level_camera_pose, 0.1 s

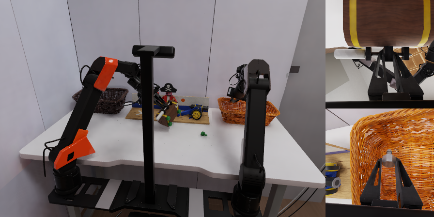R 386 411 1034, 0 74 68, 94 23 -25, 19. L 5 386 909, 77 60 -22, 54 -43 72, 12. Camera 520, 0 41 91, 100 -1 0
R597603508500574568594523475019 L501596477577560478554457572012

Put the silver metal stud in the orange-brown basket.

R602609511506575565594518471000 L501596477577559478554457572000
